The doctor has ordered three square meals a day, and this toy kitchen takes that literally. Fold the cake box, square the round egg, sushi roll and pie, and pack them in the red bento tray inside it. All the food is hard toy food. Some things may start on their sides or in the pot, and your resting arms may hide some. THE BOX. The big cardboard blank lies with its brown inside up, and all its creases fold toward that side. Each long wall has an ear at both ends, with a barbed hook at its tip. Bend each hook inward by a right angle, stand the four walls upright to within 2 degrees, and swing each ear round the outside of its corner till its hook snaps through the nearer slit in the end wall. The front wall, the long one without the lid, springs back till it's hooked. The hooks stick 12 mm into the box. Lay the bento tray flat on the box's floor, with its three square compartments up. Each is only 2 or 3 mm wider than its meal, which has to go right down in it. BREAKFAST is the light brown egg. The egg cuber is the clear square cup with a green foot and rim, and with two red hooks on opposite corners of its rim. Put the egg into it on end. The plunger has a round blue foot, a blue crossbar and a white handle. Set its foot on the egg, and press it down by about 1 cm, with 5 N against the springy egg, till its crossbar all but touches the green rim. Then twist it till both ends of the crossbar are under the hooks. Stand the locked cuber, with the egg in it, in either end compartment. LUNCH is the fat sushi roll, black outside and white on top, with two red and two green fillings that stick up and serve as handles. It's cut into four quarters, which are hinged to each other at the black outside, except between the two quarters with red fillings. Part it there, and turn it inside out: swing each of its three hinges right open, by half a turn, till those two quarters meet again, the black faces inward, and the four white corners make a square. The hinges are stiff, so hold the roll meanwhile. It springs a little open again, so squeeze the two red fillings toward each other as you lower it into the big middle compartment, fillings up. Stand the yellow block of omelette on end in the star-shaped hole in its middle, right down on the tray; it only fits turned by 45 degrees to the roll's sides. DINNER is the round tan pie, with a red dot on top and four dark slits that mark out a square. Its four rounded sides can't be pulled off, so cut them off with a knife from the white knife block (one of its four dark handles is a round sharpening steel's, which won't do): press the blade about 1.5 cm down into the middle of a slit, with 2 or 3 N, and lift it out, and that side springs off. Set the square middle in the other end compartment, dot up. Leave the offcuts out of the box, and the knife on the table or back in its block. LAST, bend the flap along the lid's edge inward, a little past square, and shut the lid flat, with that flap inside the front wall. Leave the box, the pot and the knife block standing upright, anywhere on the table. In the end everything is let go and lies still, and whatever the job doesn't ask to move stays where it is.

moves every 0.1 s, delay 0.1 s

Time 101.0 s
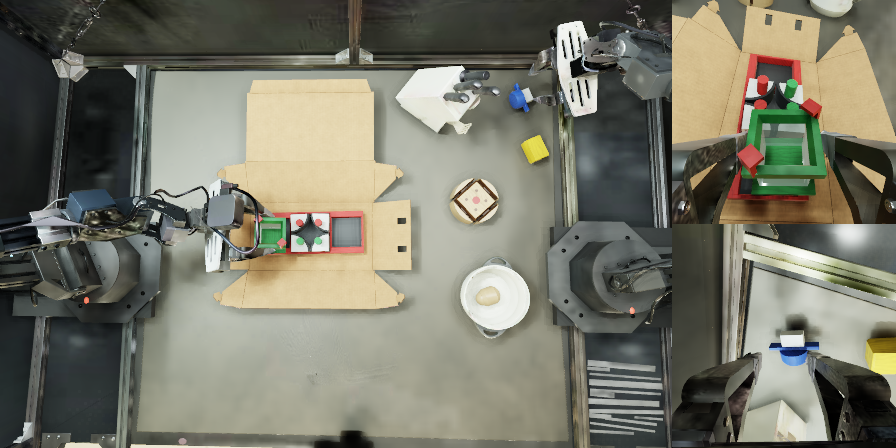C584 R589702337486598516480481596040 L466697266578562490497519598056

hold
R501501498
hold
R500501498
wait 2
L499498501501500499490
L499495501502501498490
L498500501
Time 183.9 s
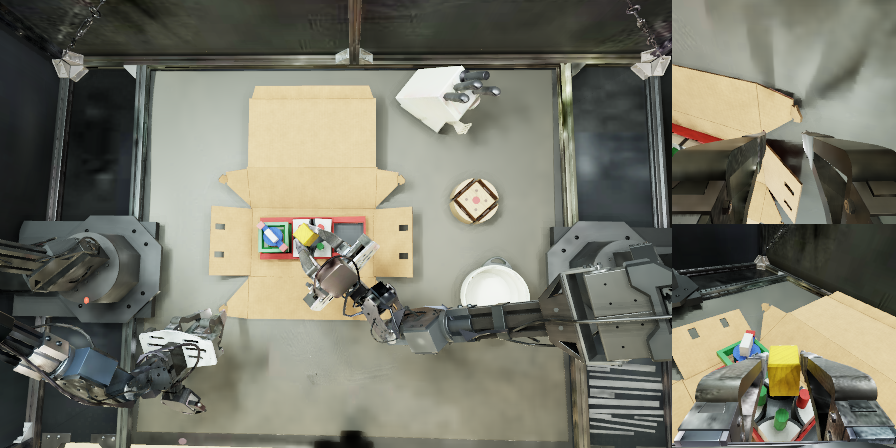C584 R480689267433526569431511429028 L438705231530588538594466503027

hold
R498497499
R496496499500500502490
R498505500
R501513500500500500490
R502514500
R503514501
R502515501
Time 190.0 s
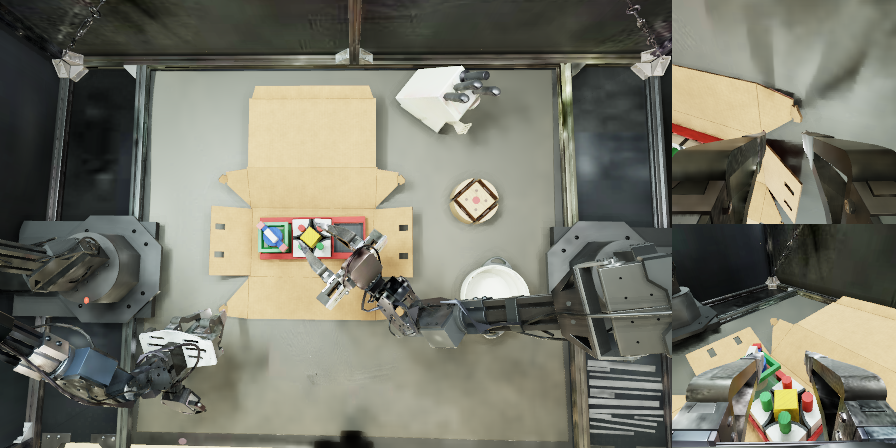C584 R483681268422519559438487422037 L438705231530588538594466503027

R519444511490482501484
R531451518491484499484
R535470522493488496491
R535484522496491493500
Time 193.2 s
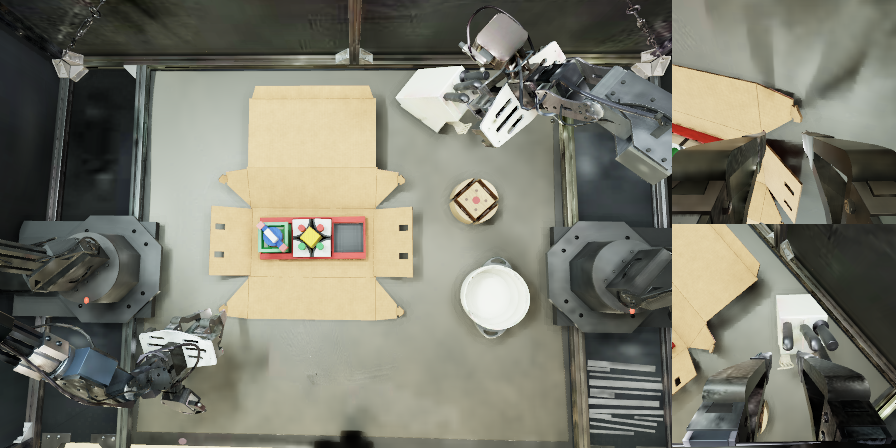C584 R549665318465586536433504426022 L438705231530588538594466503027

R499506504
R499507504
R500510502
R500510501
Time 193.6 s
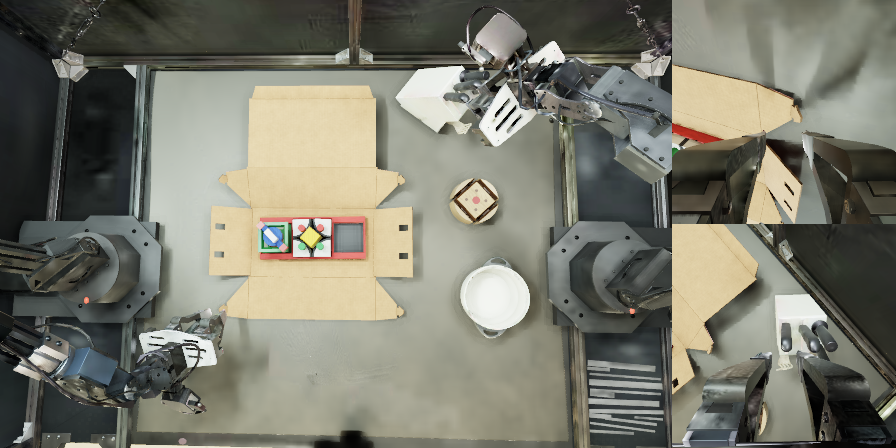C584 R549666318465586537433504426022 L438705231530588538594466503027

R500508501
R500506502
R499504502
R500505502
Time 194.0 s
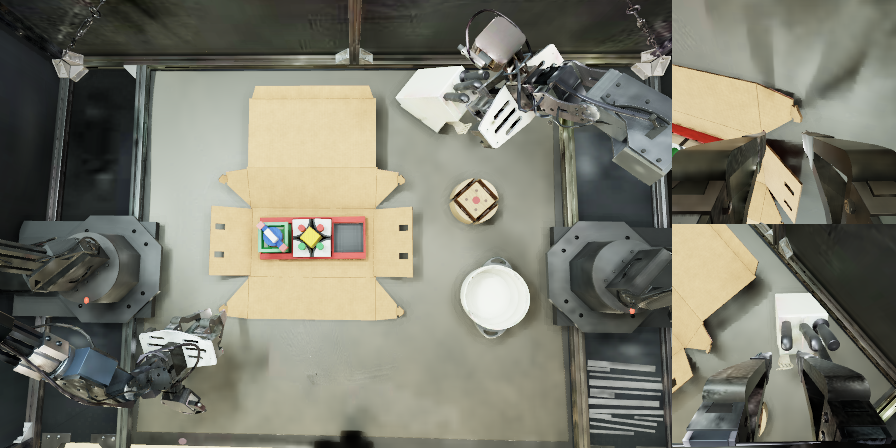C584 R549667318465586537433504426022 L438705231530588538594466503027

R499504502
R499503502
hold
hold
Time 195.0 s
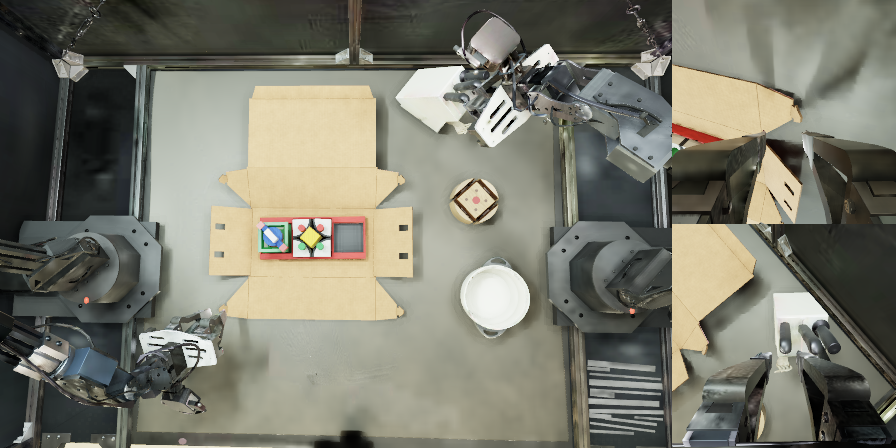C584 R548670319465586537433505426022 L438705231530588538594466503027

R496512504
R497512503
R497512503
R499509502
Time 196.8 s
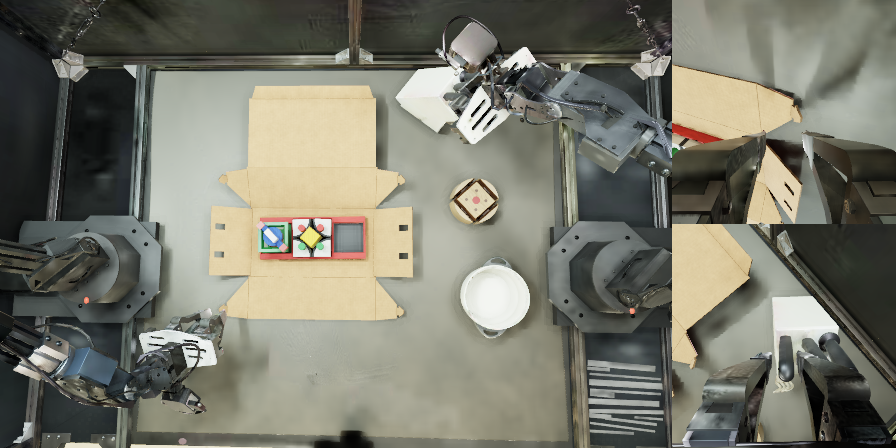C584 R545678322466587536433505426022 L438705231530588538594466503027

hold
hold
R500499500501500500478
R500499500501500500478
R499499500501500500488
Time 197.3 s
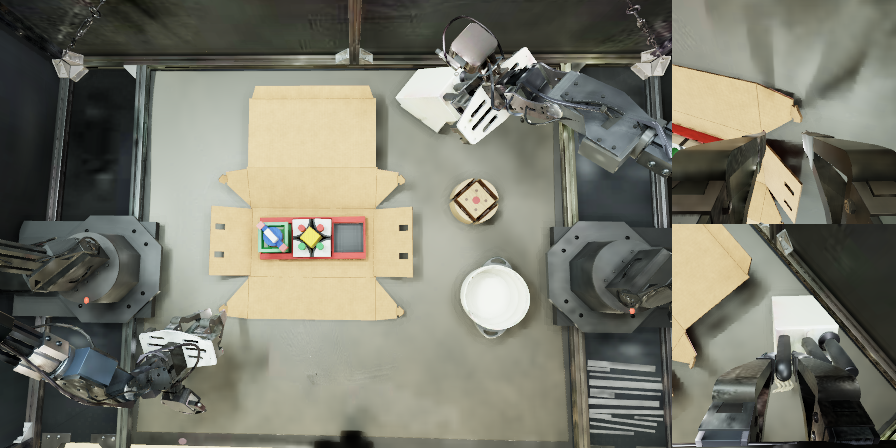C584 R545678322466587537433505426013 L438705231530588538594466503027

R500500500500500500488
R499498500500500500488
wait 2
R499498500
hold
R502491497501500501490
R506482495
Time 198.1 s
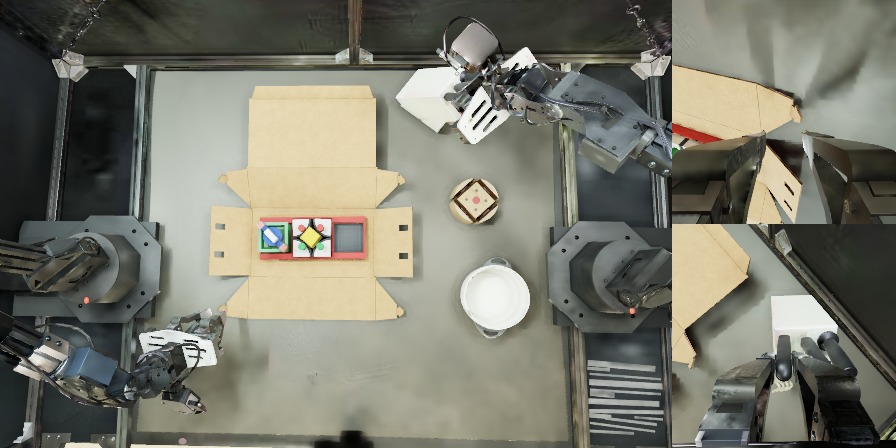C584 R546677322466586537433505426013 L438705231530588538594466503027

R512475491
R516473488
R517469487501500502490
R518467488502500502490
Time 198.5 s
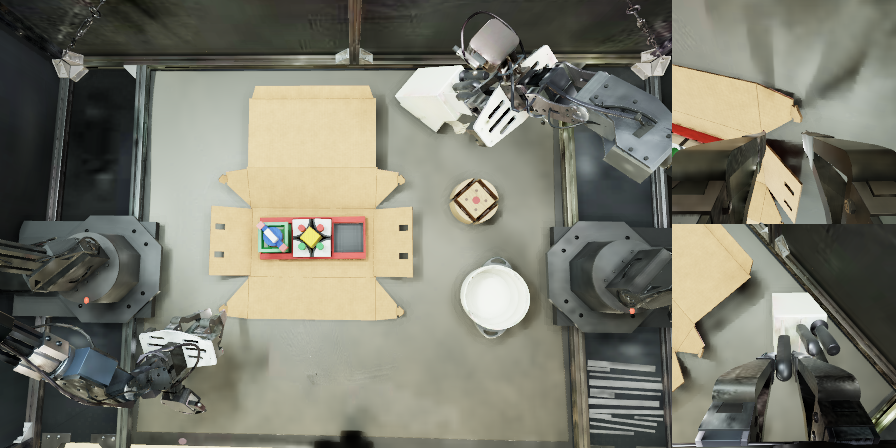C584 R550667318465585538433505426013 L438705231530588538594466503027

R519468487
R520470487
R521471486
R522472486
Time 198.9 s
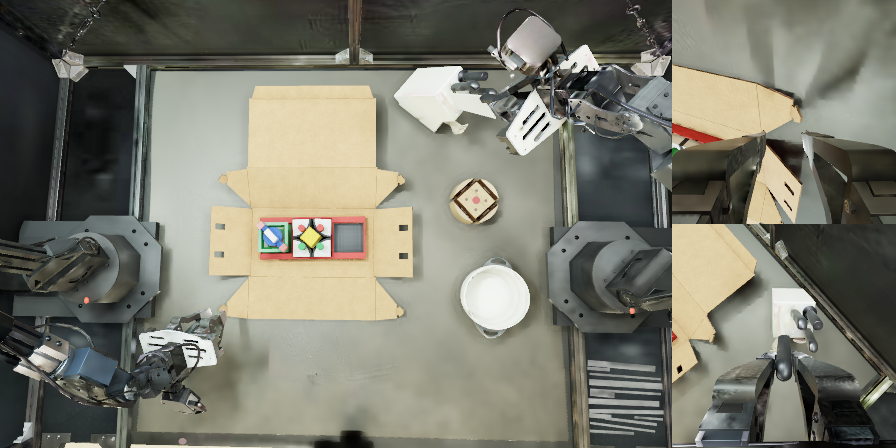C584 R557657313464585539433506426013 L438705231530588538594466503027

R517491481497502498490
R513513476494505495490
R511528472493506494490
R507526477494503494490
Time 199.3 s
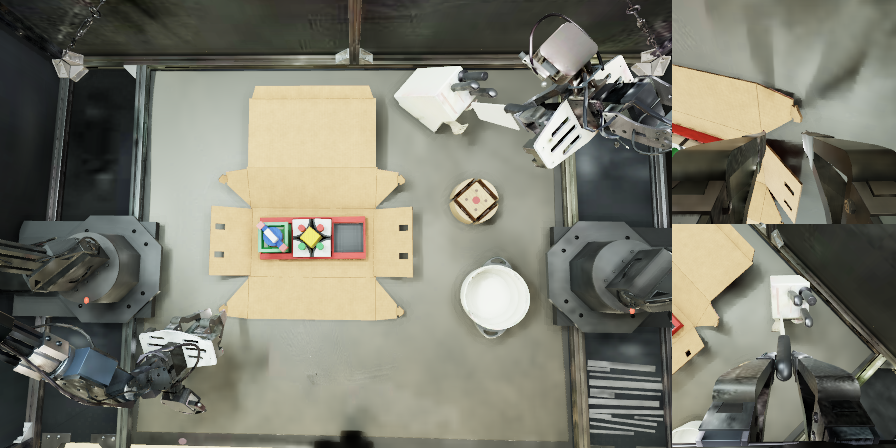C584 R563656305468587538429504430013 L438705231530588538594466503027

R507527477495504494490
R509529474494506494490
R508530472494505493490
R506523481496503494490
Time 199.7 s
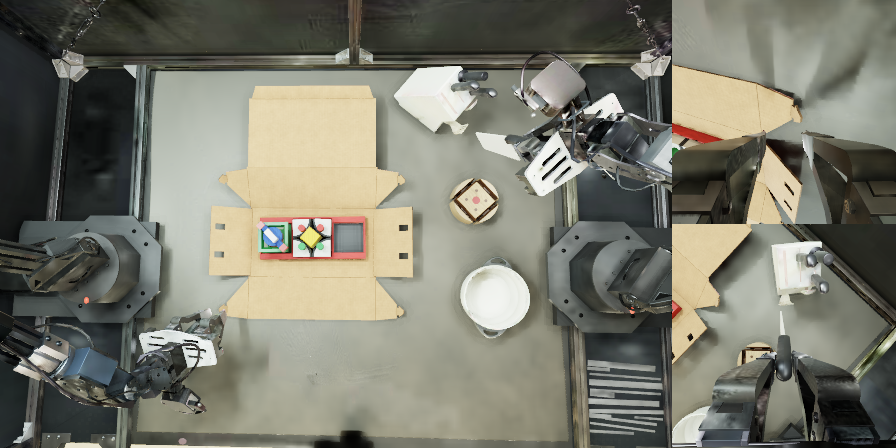C584 R565664296475591534424503435013 L438705231530588538594466503027

R506520485497502494490
R506519486497503495490
R505519486497503495490
R504518488497502495490
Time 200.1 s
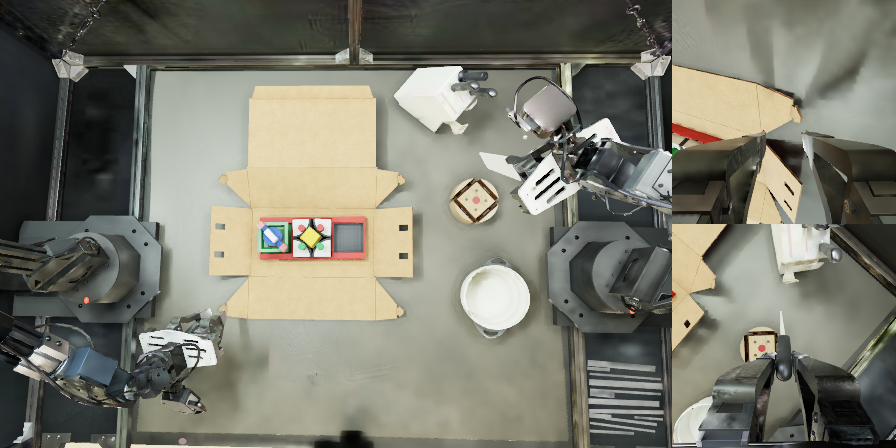C584 R567669291480592532421504438013 L438705231530588538594466503027

R504516490497501495490
R504513492498501496490
R504512493498501496490
R503511494498501496490
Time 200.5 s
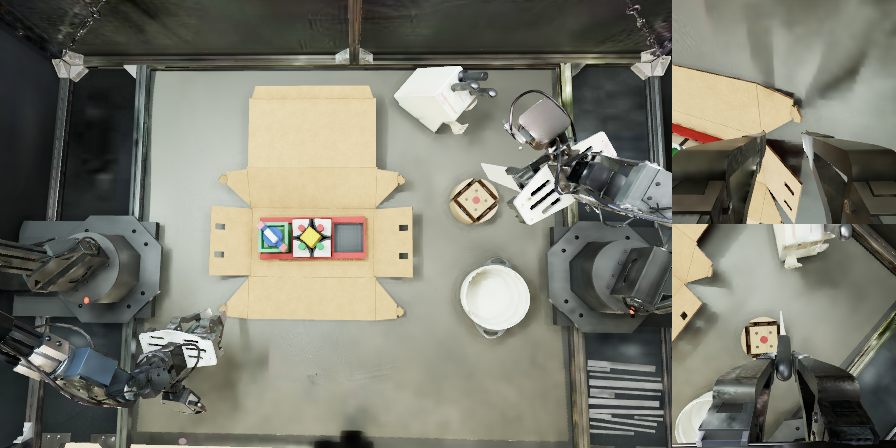C584 R567672288482594531420505440013 L438705231530588538594466503027

R503511494498501496490
R503511495498501496490
R503512495498500496490
R503510497499500497490
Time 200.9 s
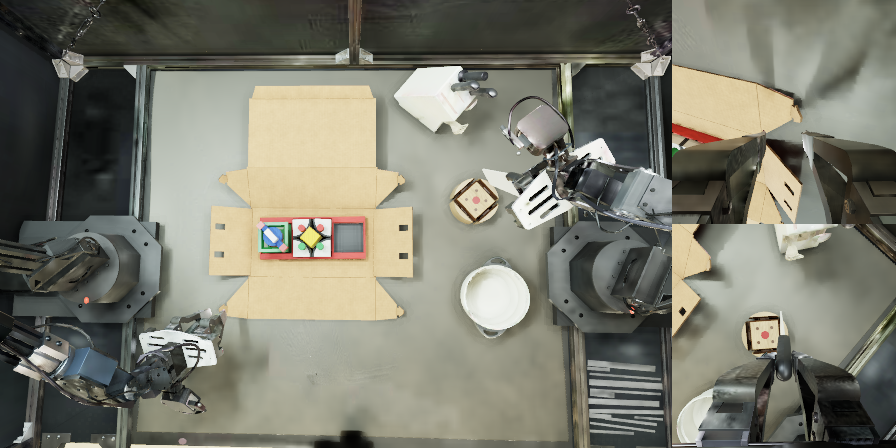C584 R568673286484594530420505441013 L438705231530588538594466503027

R502509498499500497490
R501507499
R501506500
R501506499
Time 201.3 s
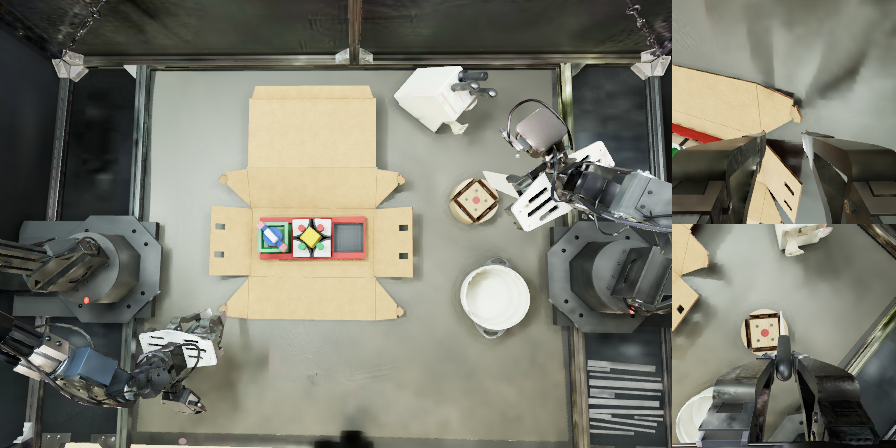C584 R568674286485594530419505441013 L438705231530588538594466503027

R501506500
R501506500
R500503500
hold
hold
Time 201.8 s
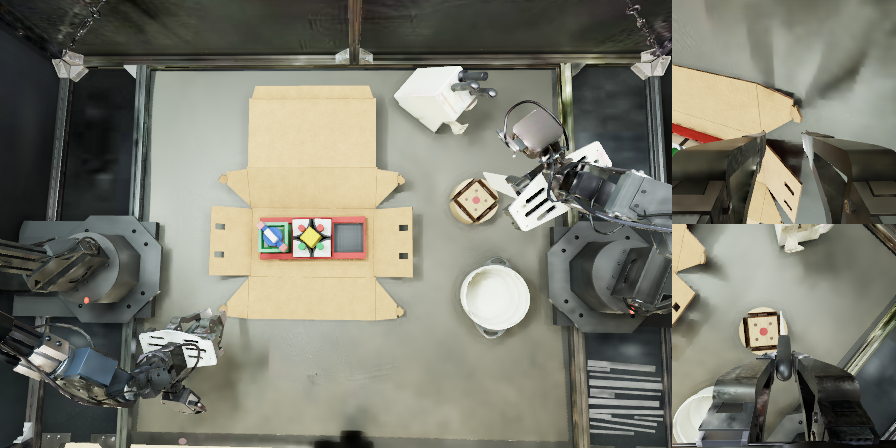C584 R568675286486595529420506441013 L438705231530588538594466503027

hold
R500503500500499500490
R500506500499498501490
R499507500
R500507501
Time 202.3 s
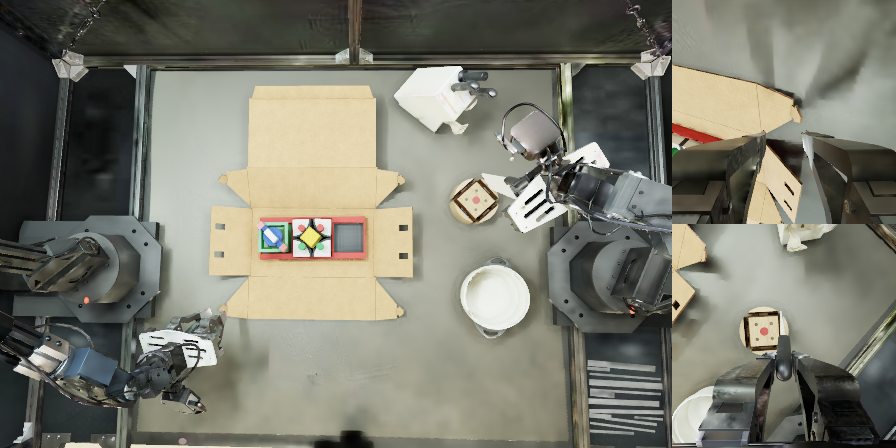C584 R568677286485595528421506439013 L438705231530588538594466503027

R501507502
R501507501
R501506501
R501503501
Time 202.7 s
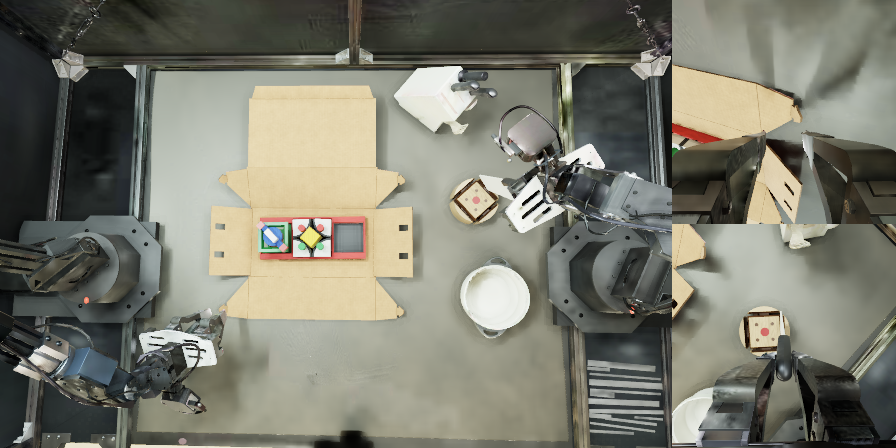C584 R568679286485595528421506439013 L438705231530588538594466503027

R501501501
hold
hold
hold
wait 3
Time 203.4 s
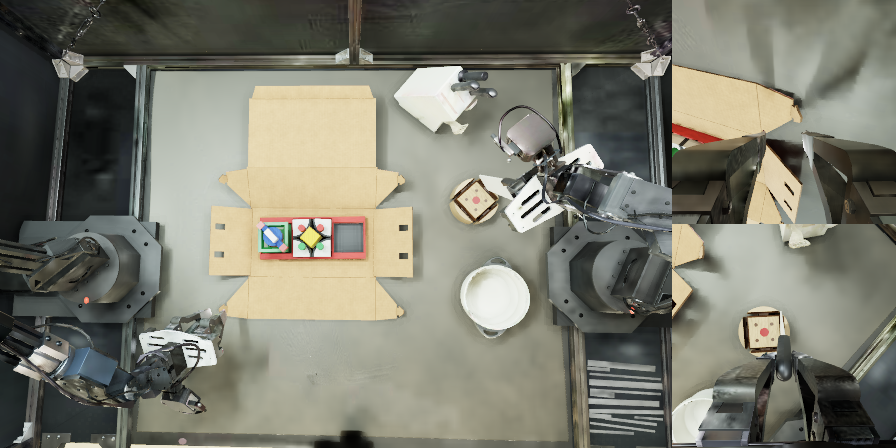C584 R568679286485595528421505439013 L438705231530588538594466503027

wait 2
R500501501
R500502501
R501505501
R500507501
R500508500
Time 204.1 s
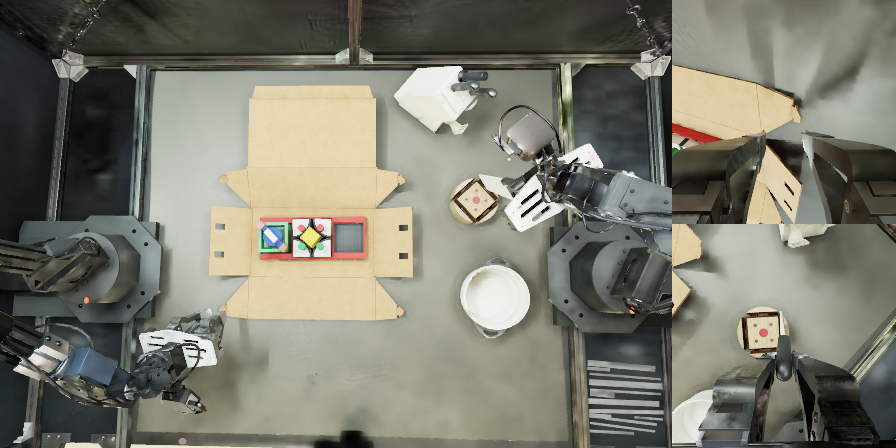C584 R568680286485595528421505439013 L438705231530588538594466503027

R500508500
R500506500
R499506500
R499506500
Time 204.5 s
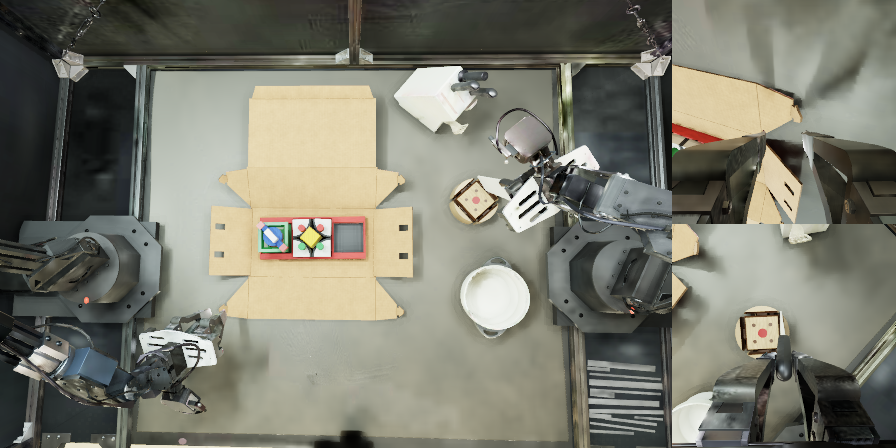C584 R568683286485595528421505439013 L438705231530588538594466503027

R499507500499500500490
R500506500
R500503500
hold
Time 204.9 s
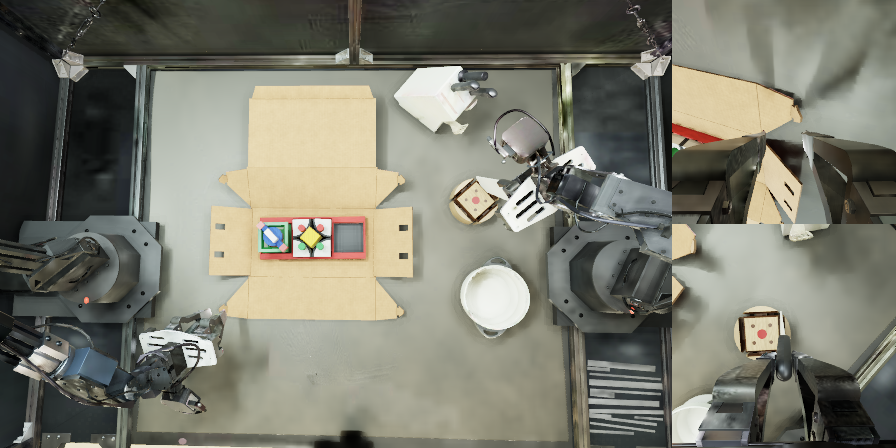C584 R568684286485595528421505439013 L438705231530588538594466503027

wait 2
R499489501501500501490
R497476502502500503490
R497469503502499503490
R497466503502500503490
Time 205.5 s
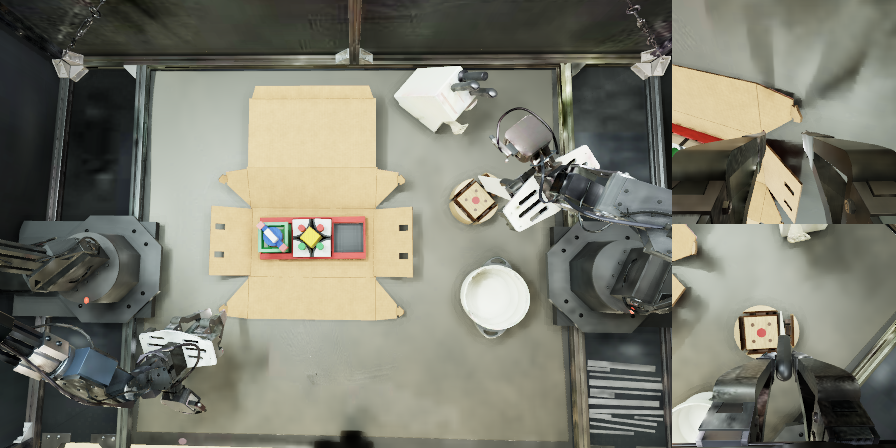C584 R568680287484595528421505439013 L438705231530588538594466503027

R483477501501500501490
R470486499
R464493497500499500490
R475495498
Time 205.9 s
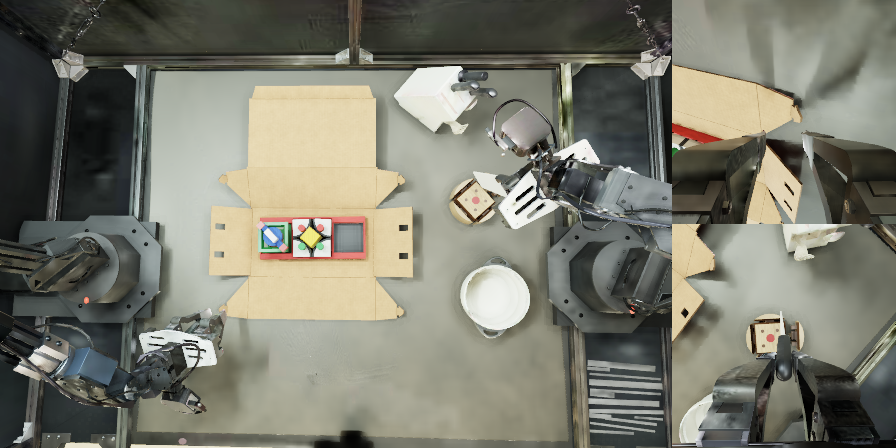C584 R562676286485595527421505439013 L438705231530588538594466503027

R486496492
R492496487
R494496485501499500490
R496497487
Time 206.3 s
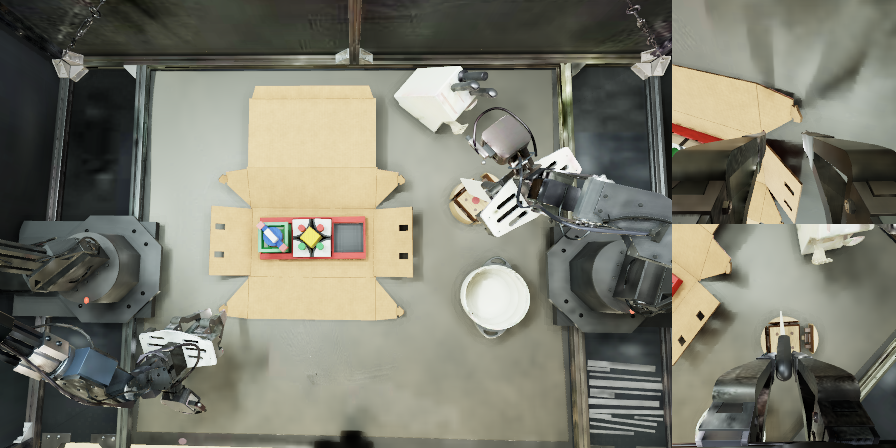C584 R558676282485595527421505439013 L438705231530588538594466503027

R498498489
R498498491
R499498492
R499497492
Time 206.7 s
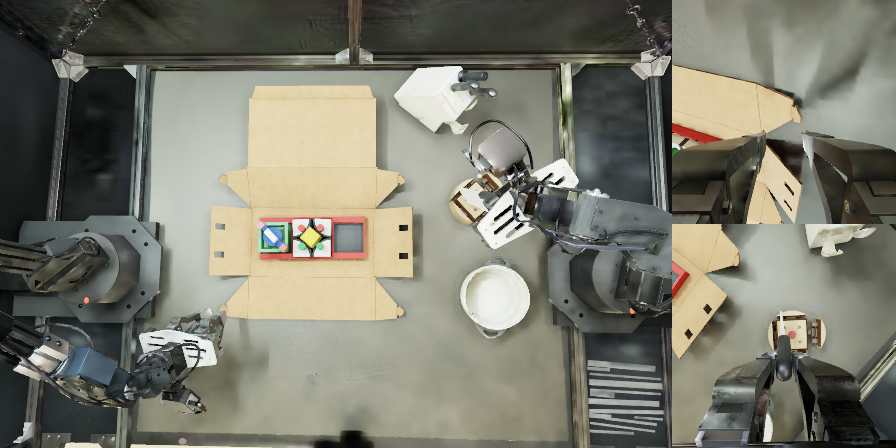C584 R557676279485595527421505439013 L438705231530588538594466503027

R499497492
R499498492500499500490
R499498495
R500498497
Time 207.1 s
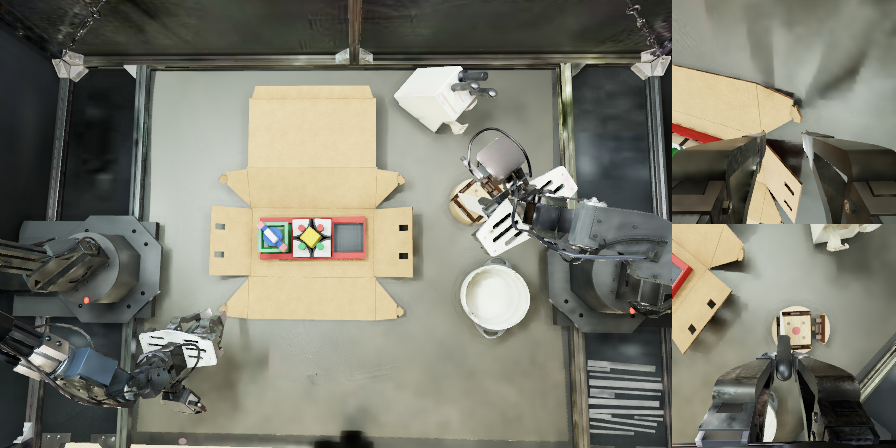C584 R557676277485595527421505439013 L438705231530588538594466503027

R500497498
R499497498
R499497498
R499497499
R499497499
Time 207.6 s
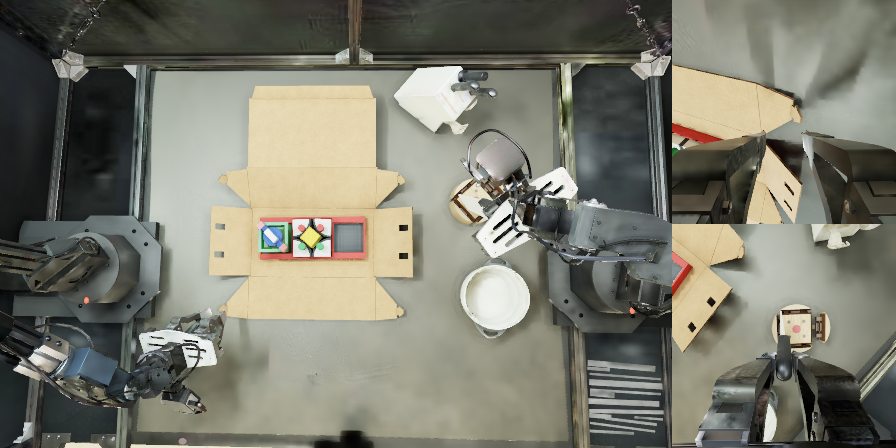C584 R557676277486595527421506439013 L438705231530588538594466503027

R499497500
R499498501
R499498501
R499498501
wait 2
R499502500
R499505500
R499508500
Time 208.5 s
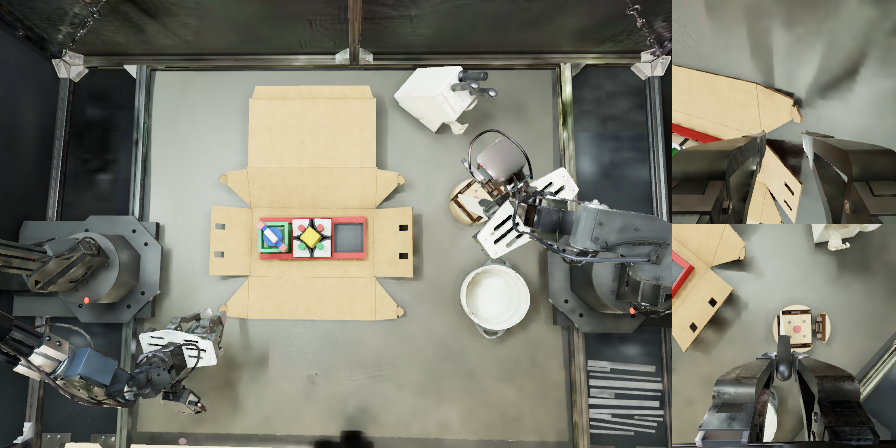C584 R557676277485595527421505439013 L438705231530588538594466503027

R500509500
R501511499
R503512499
R503511499
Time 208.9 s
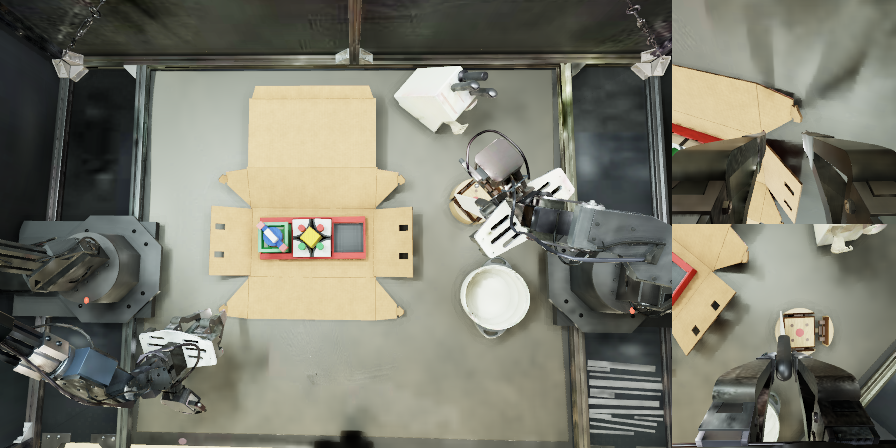C584 R556677277484595528421504439013 L438705231530588538594466503027

R503508499
R503507500
R503506499
R503506499
R503506499
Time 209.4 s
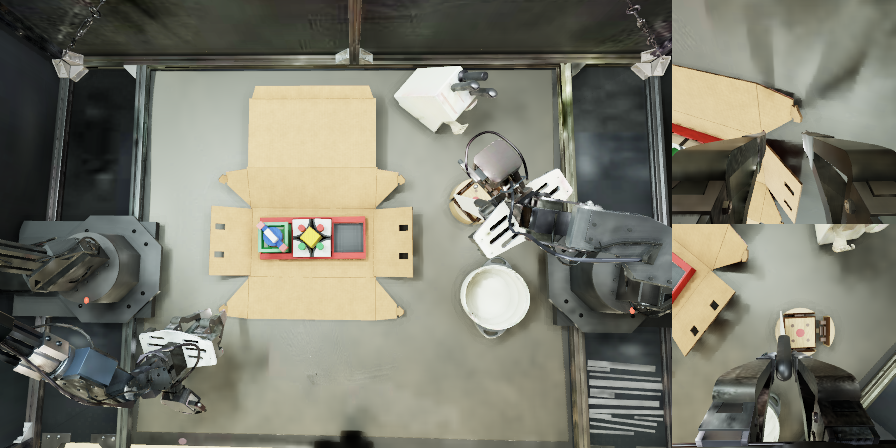C584 R556678277484595527421504439013 L438705231530588538594466503027

R502505500
R502503500
hold
hold
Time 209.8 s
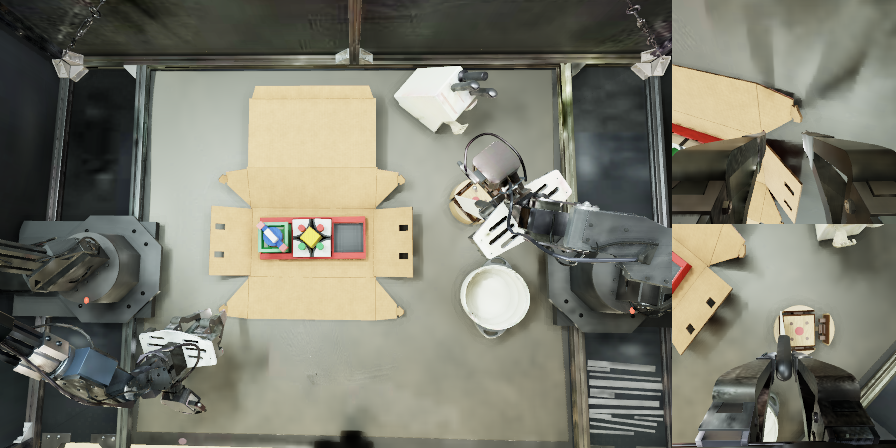C584 R557679277485595527421505438013 L438705231530588538594466503027

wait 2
R501502500
R501503500
R500505500
R500506500
R500507501
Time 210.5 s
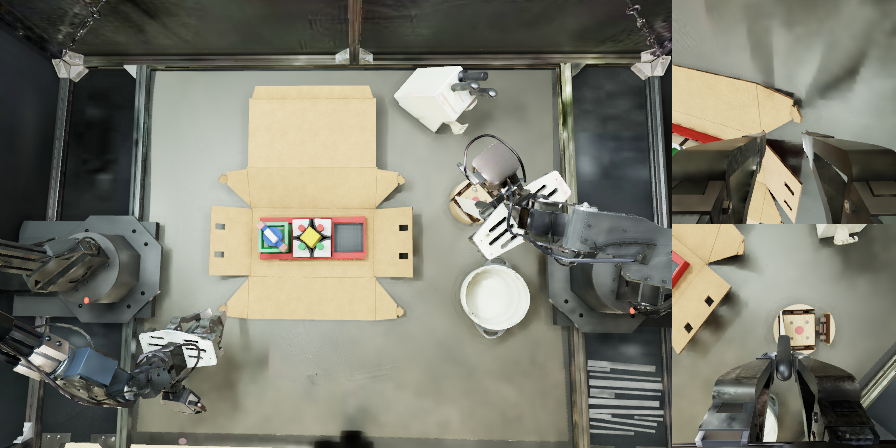C584 R557681276485595527422505438013 L438705231530588538594466503027

R500507501
R500506501
R500507500
R500507501
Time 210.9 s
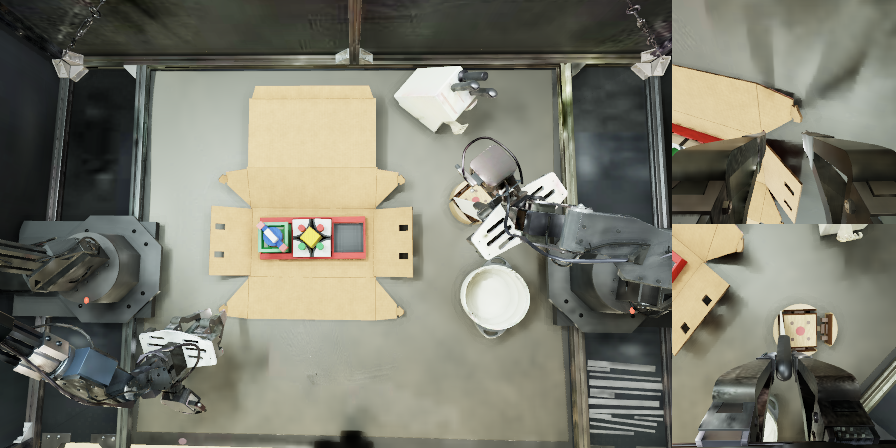C584 R557683276485595527422505438013 L438705231530588538594466503027

R500508500
R500504501
R500503501
R501503500
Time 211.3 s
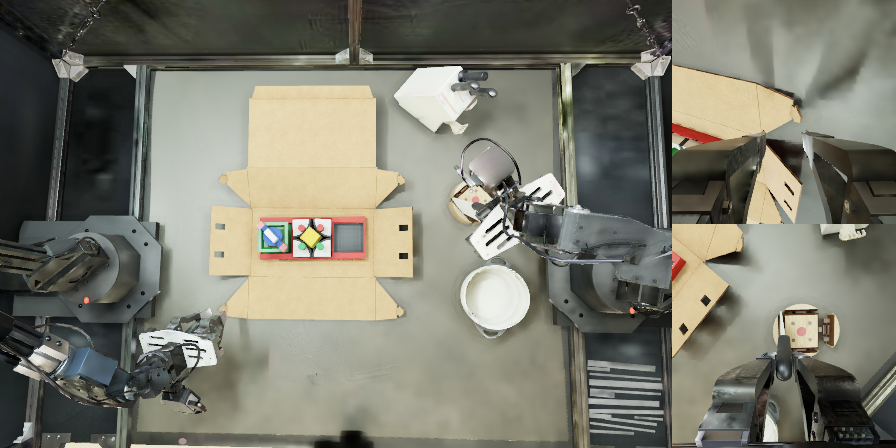C584 R557684276484595527422505438013 L438705231530588538594466503027

R501503500
R501503500
R501502500
R501503500
R501503500
R501503500
R501503500
R501503500
R501503500
R501503500
R498490500501500501490
R495476500501500503490
R495468501501498503490
R495465499501496502490
R501479499499489499490
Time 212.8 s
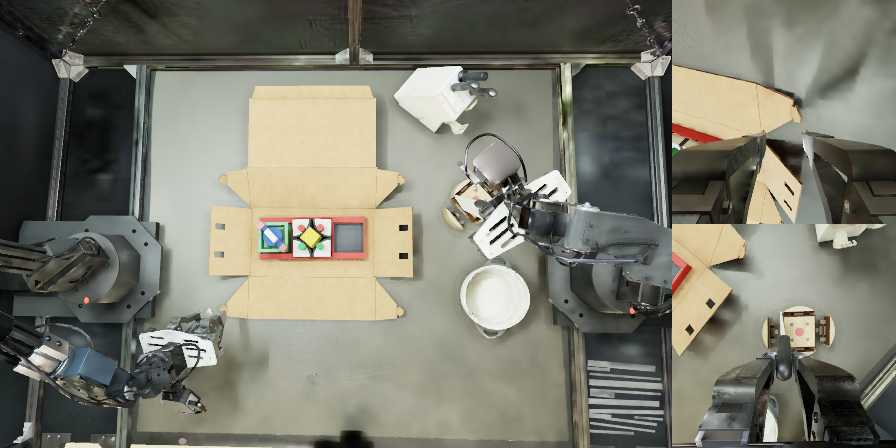C584 R557677277484595528422505437013 L438705231530588538594466503027

R504491499498482497490
R505496501498480497490
R505497502498480498490
R505497502498479499490
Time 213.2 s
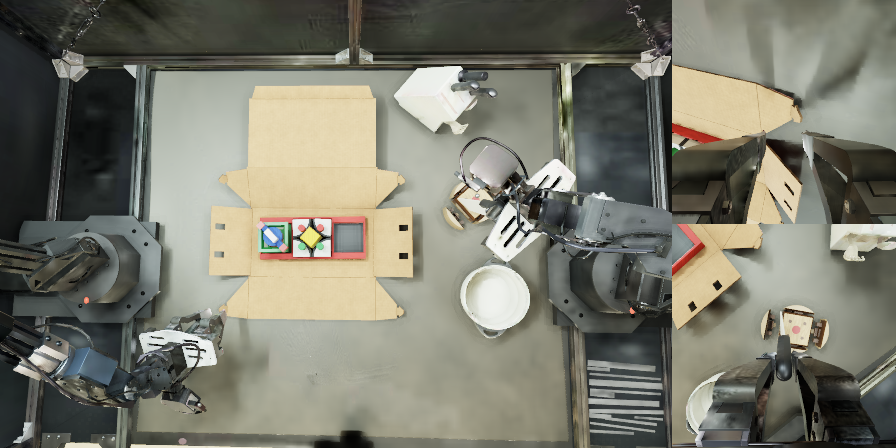C584 R558676277483596522441508420013 L438705231530588538594466503027

R505497502497479499490
R505498501497480499490
R505498501498480500490
R505498501498479501490
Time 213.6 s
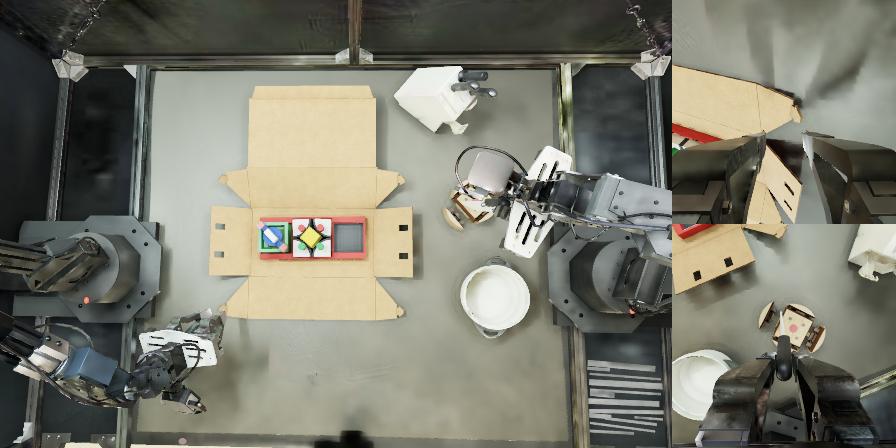C584 R560676278480597515466507406013 L438705231530588538594466503027

R505498501498479500490
R505498500498480501490
R505498500498480501490
R505498501498479502490
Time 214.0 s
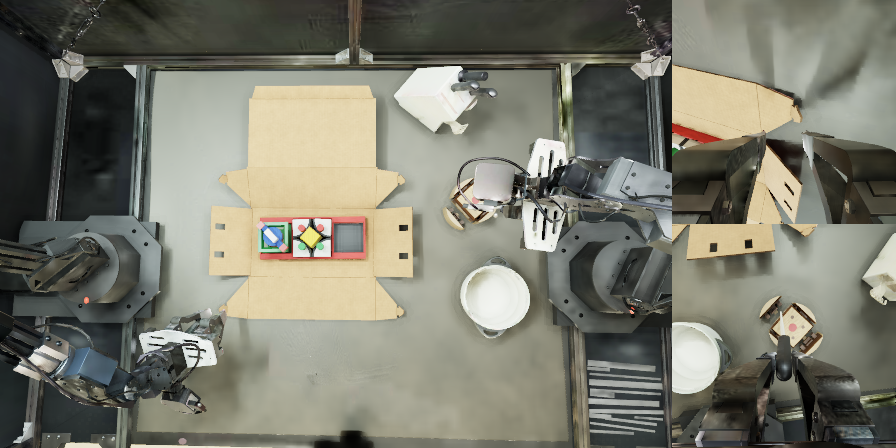C584 R562676279477597508493506400013 L438705231530588538594466503027

R505498500498479502490
R505500500497479501490
R505503499497479501490
R504502500497480502490
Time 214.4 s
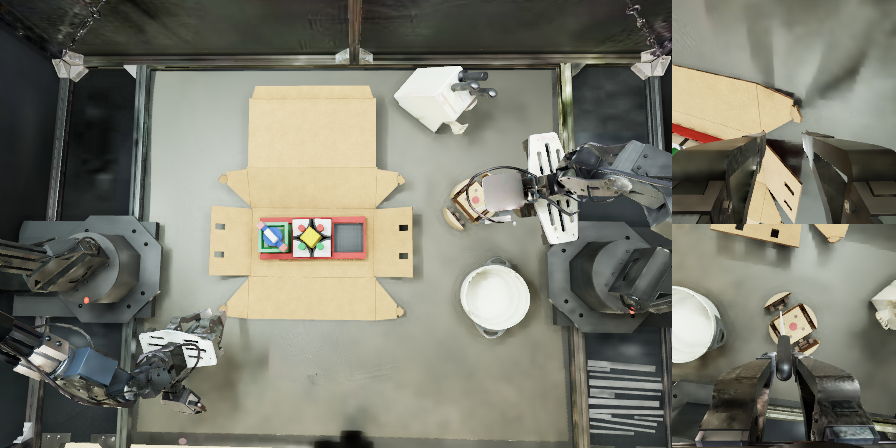C584 R564676279476597500522505403013 L438705231530588538594466503027

R505501500497480503490
R505500500498479504490
R505500499498479504490
R504499499498480504490
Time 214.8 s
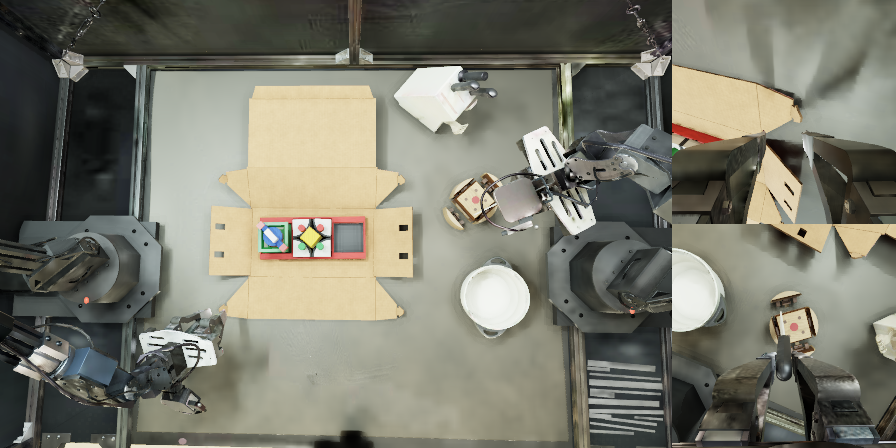C584 R566676280474596493548506412013 L438705231530588538594466503027

R504499499497480505490
R502499498497487504490
R500498498498496502490
R498498498
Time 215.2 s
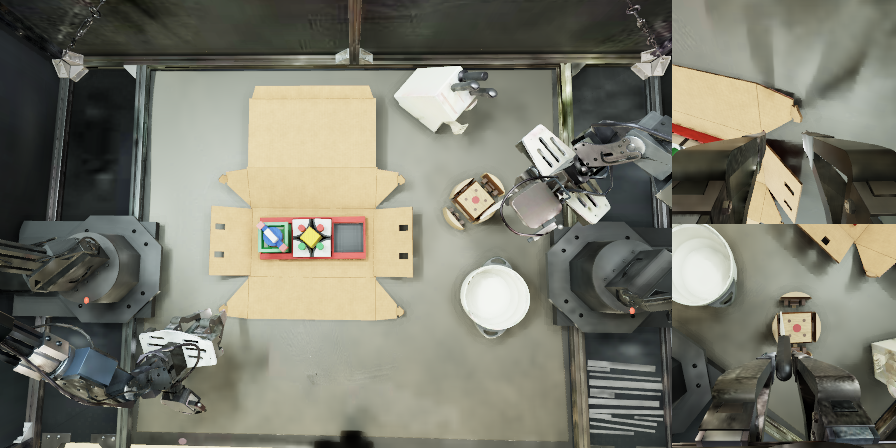C584 R568677281473595487561507421013 L438705231530588538594466503027

R497498498
R498498497
R498498497
R498498498
R498498498
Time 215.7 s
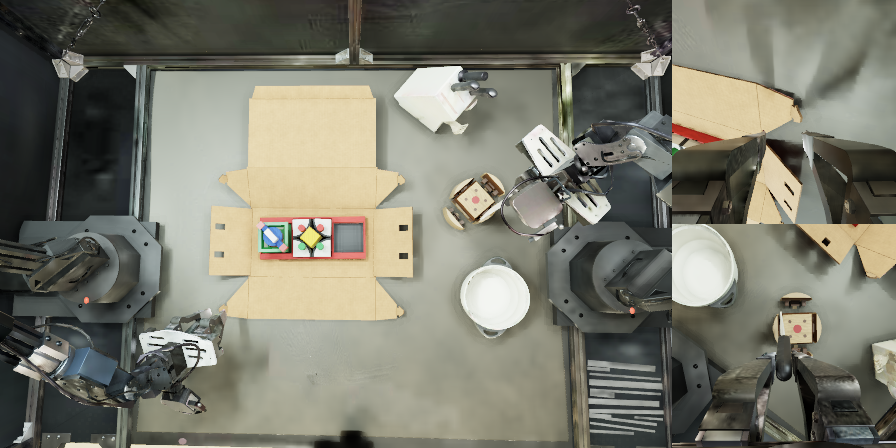C584 R568677280473595486561506421013 L438705231530588538594466503027

R498499499
hold
hold
hold
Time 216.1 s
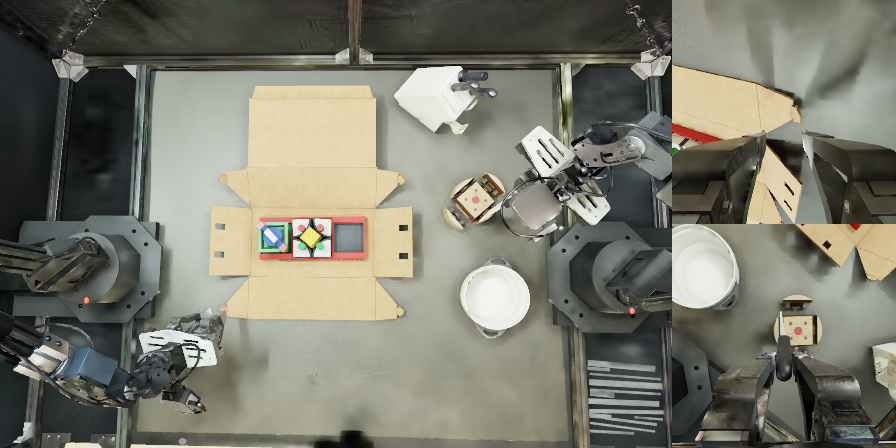C584 R567676280472595486562506422013 L438705231530588538594466503027

hold
R500502501
R500505501499500499490
R500507501
R501506499
R501507500
R501509499
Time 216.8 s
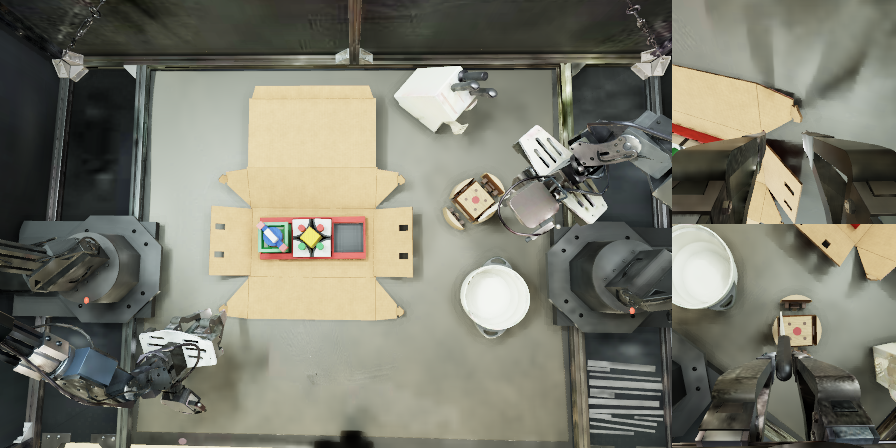C584 R567677280472595486561506421013 L438705231530588538594466503027

R501511500
R502508498
R502506498
R502505498
